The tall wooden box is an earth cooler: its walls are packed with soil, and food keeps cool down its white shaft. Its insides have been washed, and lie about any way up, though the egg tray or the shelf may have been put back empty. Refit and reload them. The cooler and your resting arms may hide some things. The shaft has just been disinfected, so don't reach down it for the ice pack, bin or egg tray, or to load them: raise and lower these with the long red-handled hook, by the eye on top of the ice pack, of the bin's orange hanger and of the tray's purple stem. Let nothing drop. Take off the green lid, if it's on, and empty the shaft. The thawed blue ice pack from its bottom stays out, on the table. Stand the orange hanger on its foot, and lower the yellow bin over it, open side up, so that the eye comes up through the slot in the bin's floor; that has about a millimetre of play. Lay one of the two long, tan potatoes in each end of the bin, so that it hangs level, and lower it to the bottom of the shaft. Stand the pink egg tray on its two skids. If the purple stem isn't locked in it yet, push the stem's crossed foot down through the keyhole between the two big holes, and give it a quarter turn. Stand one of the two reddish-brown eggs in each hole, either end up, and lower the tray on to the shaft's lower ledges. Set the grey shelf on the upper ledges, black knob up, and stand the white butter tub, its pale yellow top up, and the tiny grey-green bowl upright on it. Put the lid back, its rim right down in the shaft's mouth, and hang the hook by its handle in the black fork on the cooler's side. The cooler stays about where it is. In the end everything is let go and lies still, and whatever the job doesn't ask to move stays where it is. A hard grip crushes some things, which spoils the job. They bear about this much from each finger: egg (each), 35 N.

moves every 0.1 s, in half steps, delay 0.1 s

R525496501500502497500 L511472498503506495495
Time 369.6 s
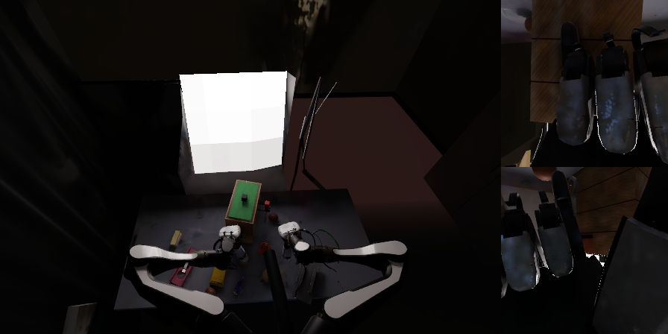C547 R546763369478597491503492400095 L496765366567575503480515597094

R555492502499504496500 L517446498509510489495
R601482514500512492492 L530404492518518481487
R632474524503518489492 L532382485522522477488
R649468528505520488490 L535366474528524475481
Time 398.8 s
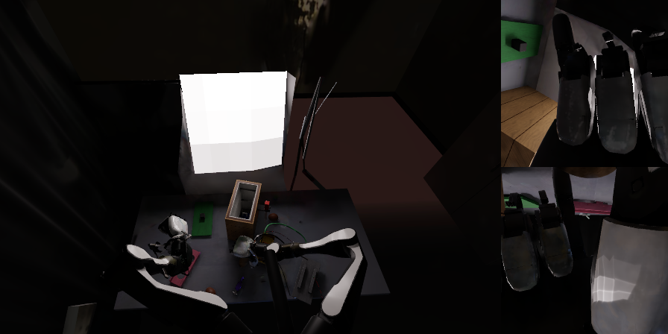C547 R499788362488597480586500449066 L414742369465591522500477597064

R499502501500498500460
R497500500500498500460
R499500499500500500460
R499500499500500500461
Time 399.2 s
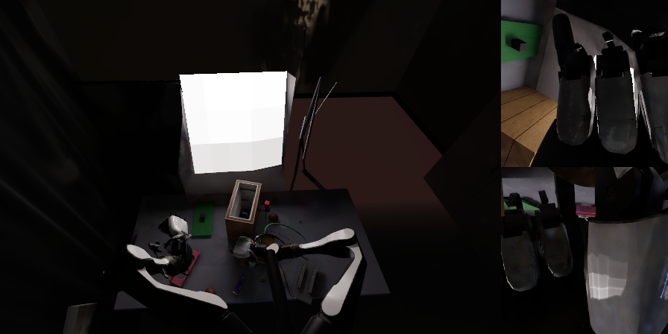C547 R499788362489597480586500450040 L414742369465591522500477597064

R497500497500500500465
R499500499500500500465
R499500499500500500465
R500470500
R499440501
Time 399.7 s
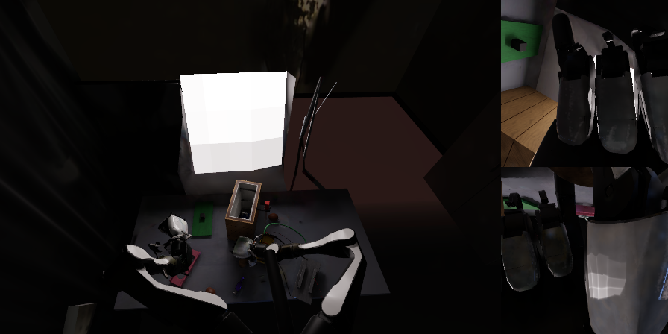C547 R499788362489598481587500450039 L414742369465591522500477597064

R516408488494508511490
R541394482491516516490
R587408516504488513490
R611424548515462511490
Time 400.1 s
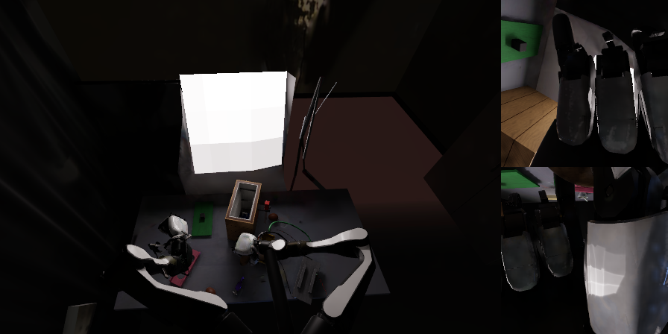C547 R502772359483596477586504450039 L414742369465591522500477597064

R622460584511464501490
R623490607509472486490
R590512627504490483490
R550516624495506488490
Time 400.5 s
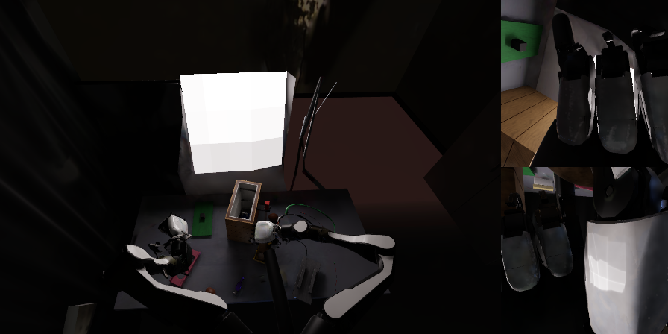C547 R523766373489597479595504469039 L414742369465591522500477597064

R518534583496508493490
R506552540497506497490
R501540504
R499518496
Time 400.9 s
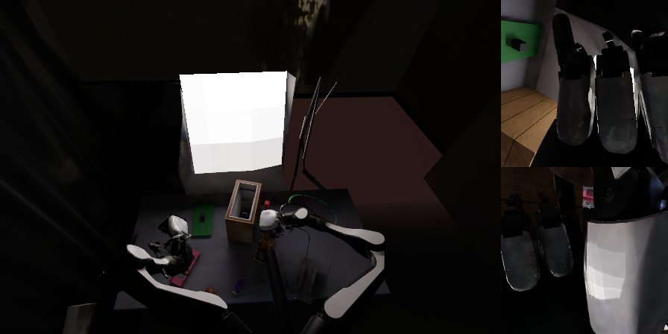C547 R528772388492597478594500465039 L414742369465591522500477597064

hold
hold
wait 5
R499516499497496503490
R497532500491494505490
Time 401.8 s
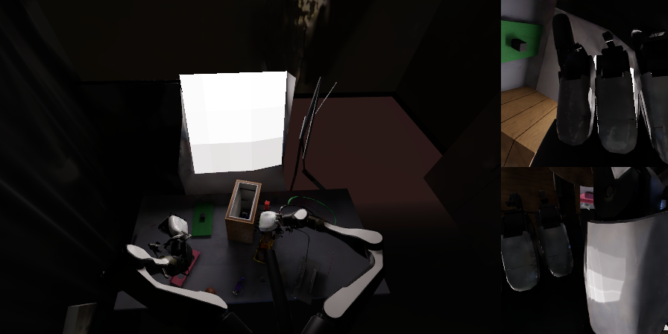C547 R528774387491597476594500466039 L414742369465591522500477597064

R499540499489496502490
R500538497492498500490
R499528499
R499524499
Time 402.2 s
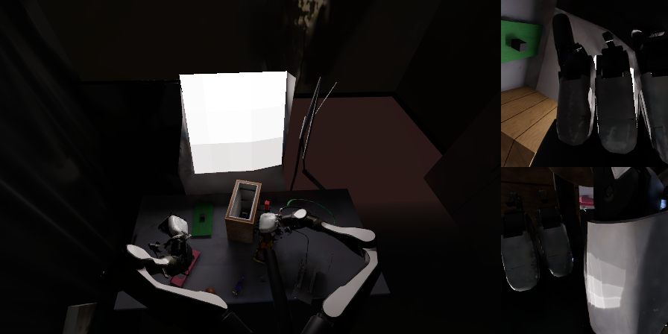C547 R527780387491595471595500468039 L414742369465591522500477597064

R500514497
R500506497
hold
hold
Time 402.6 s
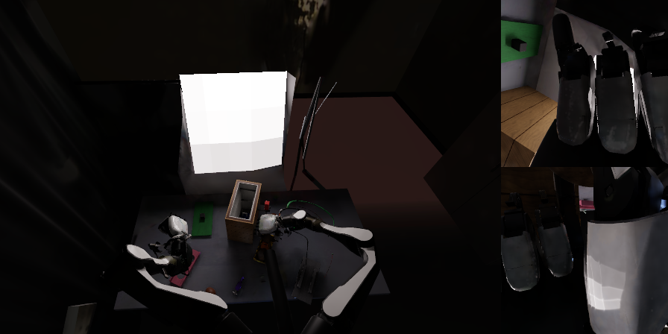C547 R527782387491595471595499468039 L414742369465591522500477597064

R500502500500500500522
R500502500500500500522
R501502499500500500518
R501502499500500500511
R500502500500500500508
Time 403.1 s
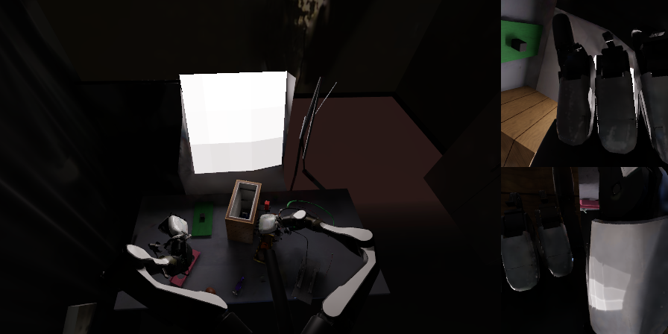C547 R527782387490595471595500468048 L414742369465591522500477597064

R500500500500500500506
R501500499500500500505
R500500500500500500505
R501500501500500500505
R506468497500500500505 L511520488503490489500
R510436496501500501505 L520538477508478476500
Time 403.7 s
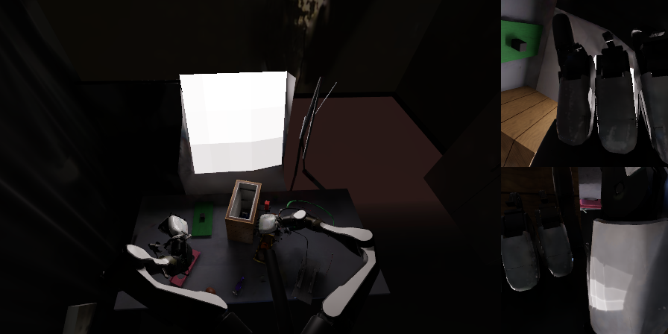C547 R527782387490595470595499468050 L414743369465591522499476597064

R545418497504508502505 L529562463512462462507
R586418500506522500505 L535578452514452453507
R632432497503534497506 L534588448517446447511
R653440494503540497505 L530588449518444449509
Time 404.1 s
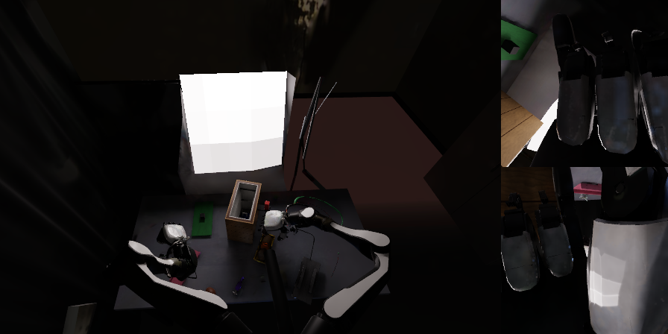C547 R536768385487595471592501461050 L417753362484596524463471589064

R658440490501544499506 L525588448515444451514
R655440487499542499505 L527586449517444450513
R652440487500542500506 L527584449515446451516
R654440488501544499505 L527582449513450451513
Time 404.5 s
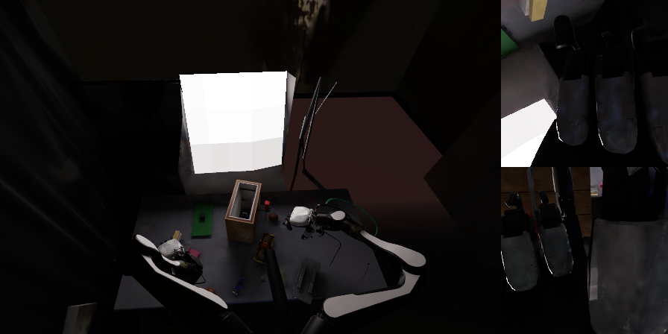C547 R564757384480595476578501438052 L422769352508593537422483560074

R655440490499544499506 L522566459509464462512
R653440494501542499505 L513548467504474475509
R616454498503532497505 L507526481501488489507
R580468496499524499505 L502512493497498497506
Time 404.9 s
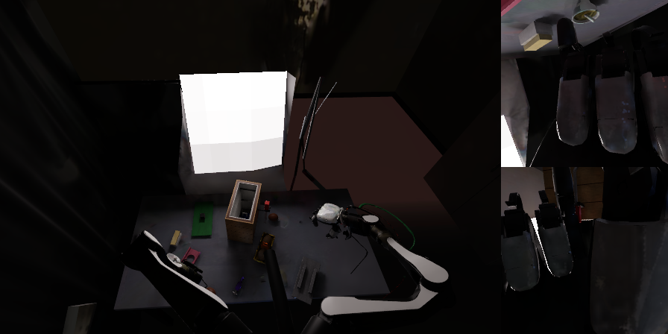C547 R591747382475595483559501420053 L425780345518586547407500537082

R537482496500510500505 L501504499500500500505
R507496493499502501505 L500502500500500500505
R500500497499502501505
R499500499499500501505
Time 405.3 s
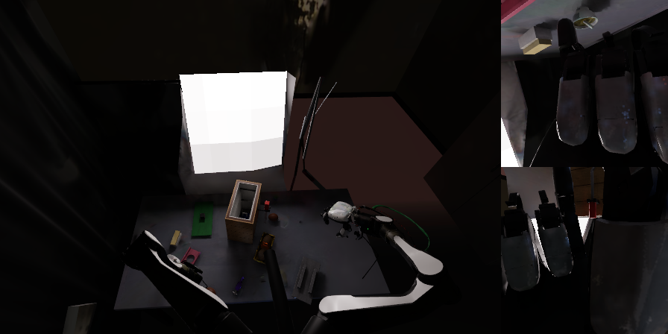C547 R599744382474595485553501415053 L425780345519586547407500536084

hold
hold
hold
hold
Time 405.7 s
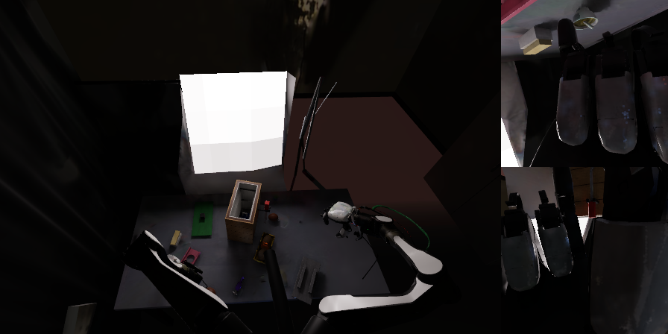C547 R598744382474595484553500415054 L425781344519586547407500536084

L504520507
L506540516503498500500
L509552516
L512552513
L508532506
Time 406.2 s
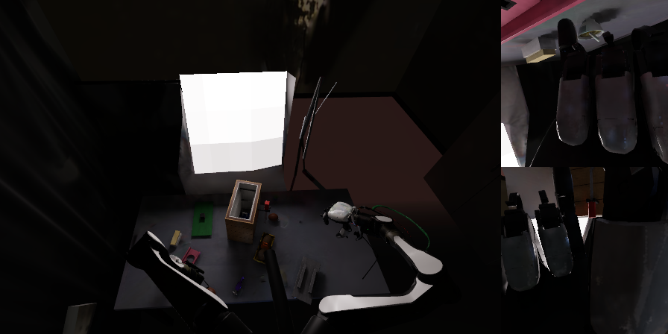C547 R598744382474595484553500415054 L426787347518586548407500536084

L505514503
L501502501500500500460
L500500503500500500460
L500498503500500500460
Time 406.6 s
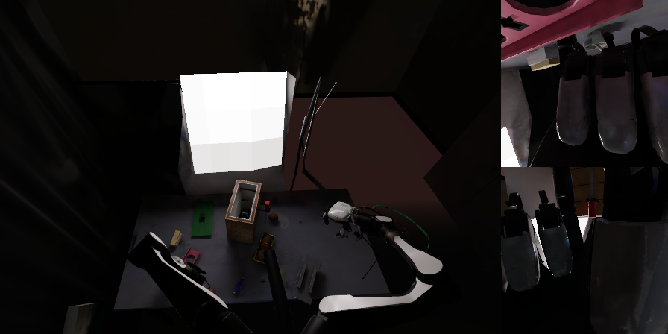C547 R598744382474595484553500415054 L427790347519586547407500536070

L499498501500500500460
L500500500500500500460
L500500500500500500460
R481494493497506505500 L503470497
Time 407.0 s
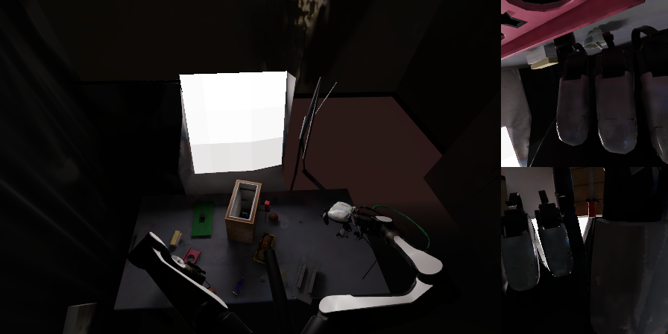C547 R598744382474595484553500415054 L426790348519586548407500536063

R461488484494510511500 L507440496497500497490
R440478478492512518500 L547426495495496470490
R432470475492516521500 L579426499492492446490
R425468473492518521500 L614442510495496429490
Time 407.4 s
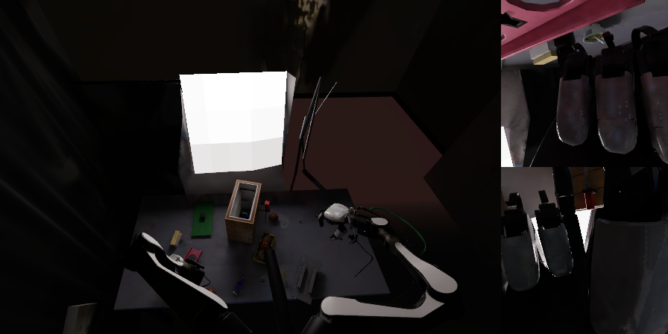C547 R589741377461590479546499411054 L433782345528586543407514534063

R420468467490518522500 L626458521503498425490
R408476467487522522500 L630474528504498424490
R403484466483528520500 L633486528503500422490
R383496468489528523496 L628494520497500425490
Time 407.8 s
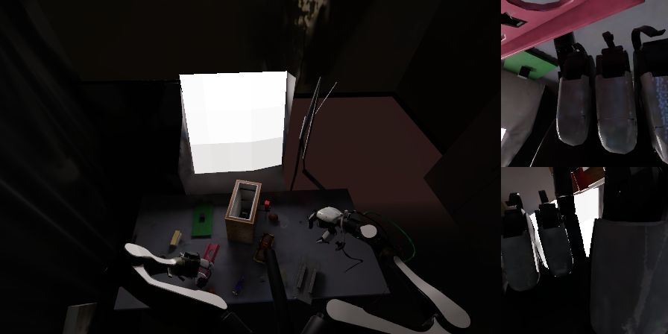C547 R573736371439576478528495404054 L458776349566561543425559531063

R367504469494524527500 L621502507488500427490
R366520446484526533500 L619496495481498425490
R419524455490512525500 L574496493487500453490
R429534445490508528500 L571492490485500454490
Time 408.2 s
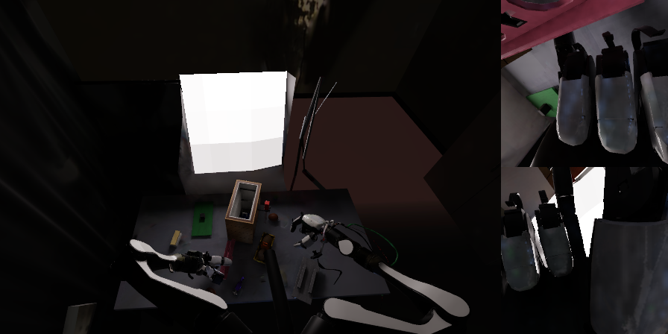C547 R550736365421559486509489401054 L480774350587526542461589525063

R426558448491516529500 L579480489478496442490
R407580433484524533500 L590468484468496429490
R386588430477530540500 L583458476463498429490
R383588441475532538500 L574456471460500431490
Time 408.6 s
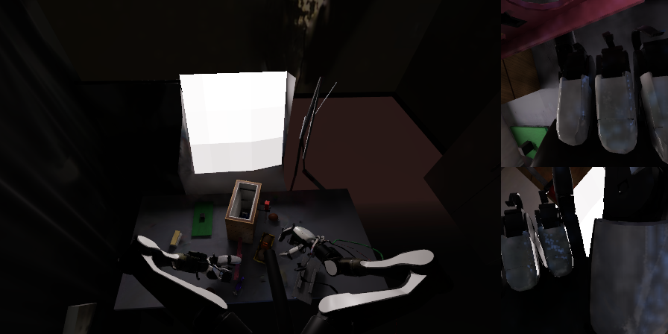C547 R537745358410542495498485401054 L494769349589498545498600509063

R397560461483520529500 L555454475457500437490
R411538475489510518500 L545452476454500437490
R447516489494502508500 L531460478463502450490
R480502499 L522470483469504463490
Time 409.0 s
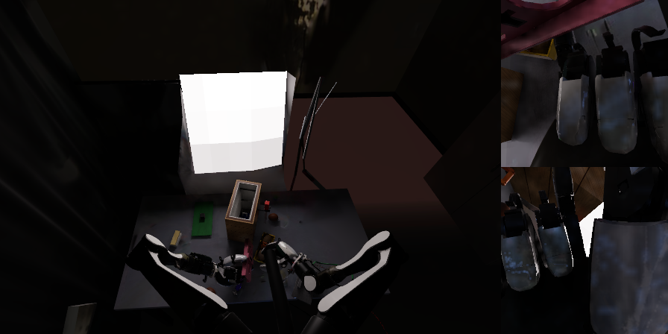C547 R519756350404527501491474404054 L504760345583475551538591481063

L512484489484504479490
L504494496495502491490
hold
hold
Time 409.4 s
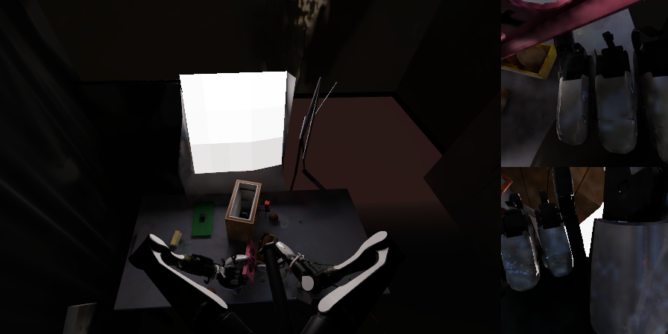C547 R518756350404526501492474404054 L505757344580471552548583472063

L502496496
L502496496
L501496499
hold
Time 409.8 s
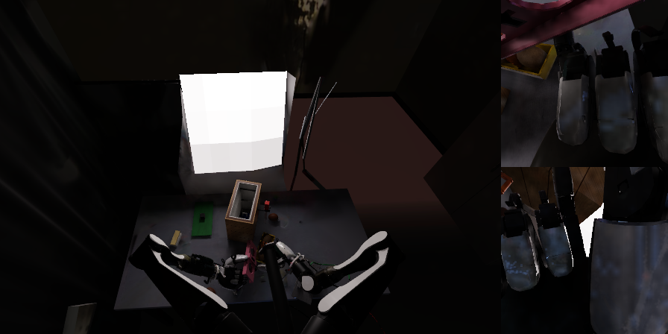C547 R518756351404527501491474404054 L505757344580471552548583472063

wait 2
R483504499501502501500
R466510498500504503500
R453512496
R449512492
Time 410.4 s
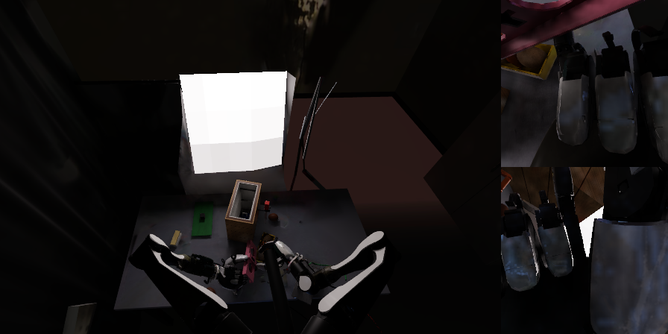C547 R516757352404528505488475404054 L505757344580471553549583472063

R455508495
R462506499
R477502499
R487500498
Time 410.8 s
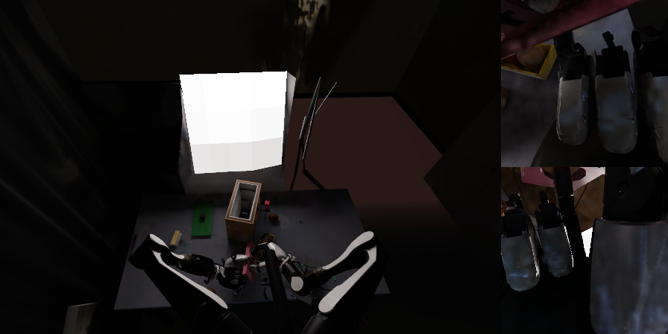C547 R508759351404526504489474404054 L505757344580471553549583472063

R496500498499500501460
R499500499500500500460
R499500499500500500460
R500500500500500500463
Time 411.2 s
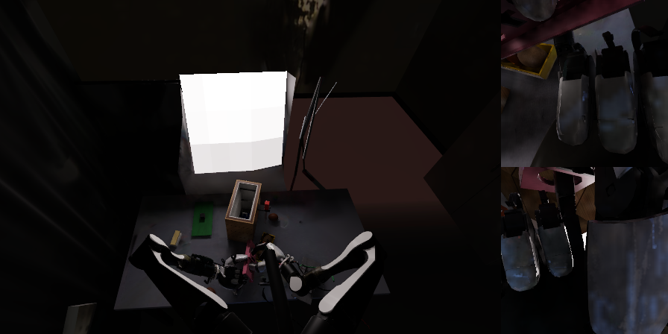C547 R507759351403526504489474404041 L505757344580471553549583472063

R500500500500500500463
R500500500500500500463
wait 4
L501500499500500500529
L501500499500500500529
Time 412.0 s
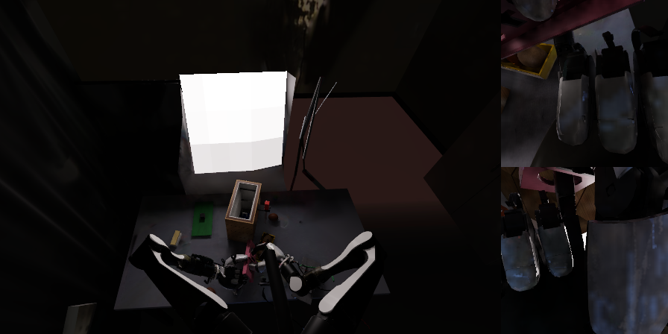C547 R507759351403526504489474404041 L505757344580471553549583472063

R521490514501498486490 L477508486500500500525
R541480528501498475490 L453518475501498501514
R574478571507504454490 L419520476508508517507
R602486607510512437490 L396518486515518532505
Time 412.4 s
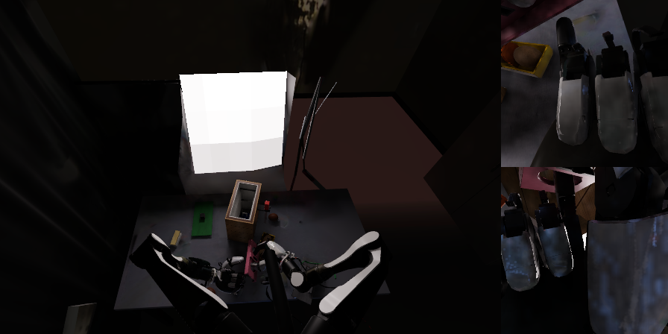C547 R512759353409541501489476404041 L501758339581469550549582471080

R615492610506514435490 L378500523530530548500
R617500597502512439490 L371488551539538562500
R614536573496512442490 L366476566548538565496
R607564560496512442490 L367468571550536562500
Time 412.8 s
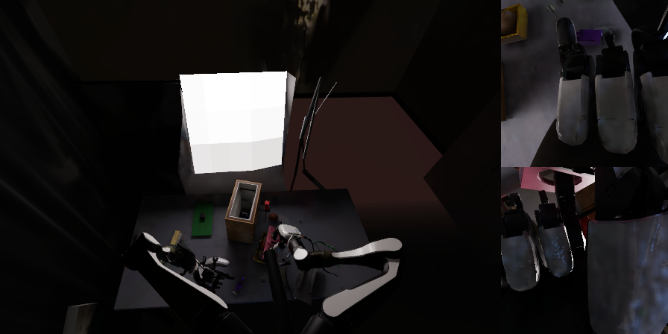C547 R535761372439579507475490404041 L480759338597492522514596477081

R599586553497512443490 L375466561546538558500
R581594548499510448490 L385464558544536552500
R545586529500506467490 L391466552543536550494
R516572515502504487490 L398466546540540550494
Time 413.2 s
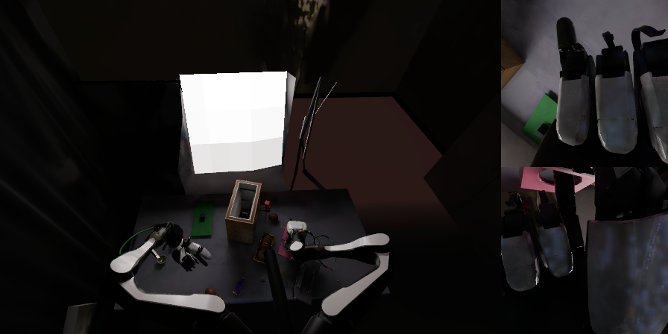C547 R554776382473596510466500406041 L455756347595532494469595509080

R501542504 L401466543540542550493
R497516500 L406468542538542549494
R496500501 L407472540540544550493
L404476540541544552495
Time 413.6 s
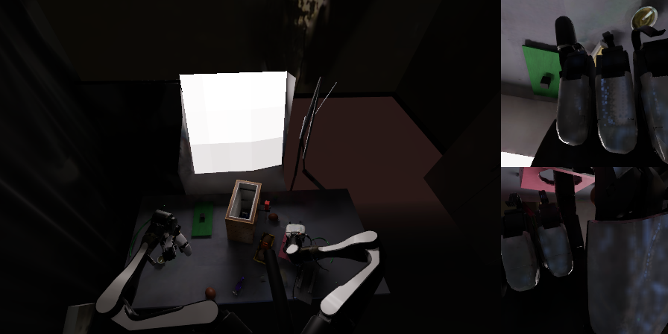C547 R555784382476597509465501406041 L431751355568570480443568546074

L403478536540544550493
L396480531538546554495
L396480531538544554493
L398480527537544553495
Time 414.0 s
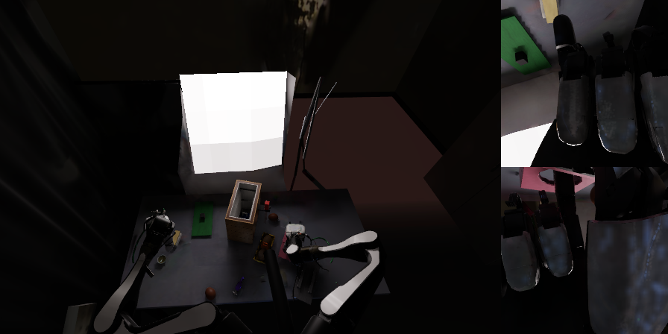C547 R555784382476597510466501406041 L410746363529595486444528578067

L421484517526532538500
L439484509515528532500
L465492500503522521500
L486502491495518512500
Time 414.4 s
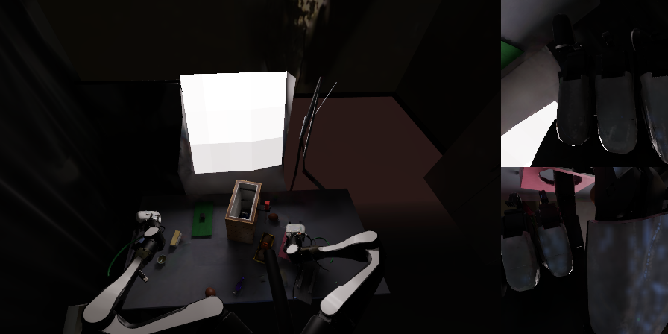C547 R555784383476597510465501406041 L396742368503600502454499589065

L500504494497508503500
L502506493494506503500
hold
hold
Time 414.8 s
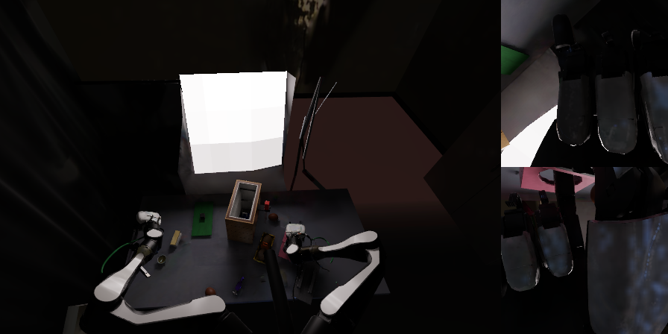C547 R555784383476597510465501406041 L395743367499600501459499591065

hold
hold
hold
hold
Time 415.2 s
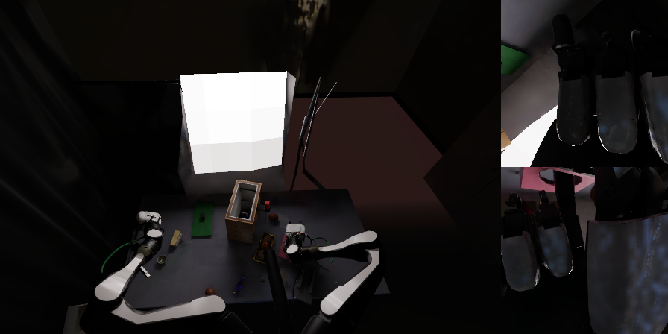C547 R555784383476597510465501406041 L395743367499600500460499592065

hold
R501514499
R503528497500500503490
R503532497
R502528496
R496516496
